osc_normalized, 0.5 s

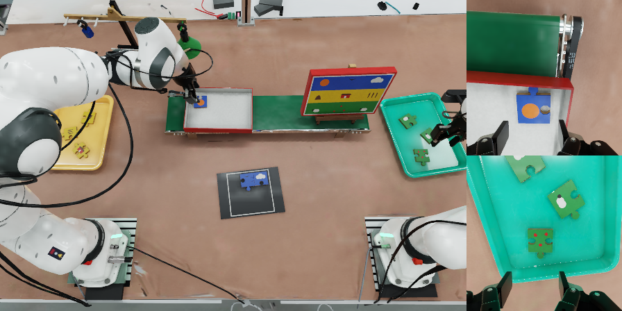R 305 -668 130, -21 1 -98, -2 -100 -1, 60. L 518 191 140, 1 -21 -98, 100 5 0, 62. Camera -39 29 1042, 32 3 -95, -1 -100 -3

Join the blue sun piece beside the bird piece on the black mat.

[-0.002, 0.004, 0.001, 0.005, -0.003, 0.000, -0.37, -0.010, -0.022, -0.079, -0.001, -0.001, -0.010, -0.38]
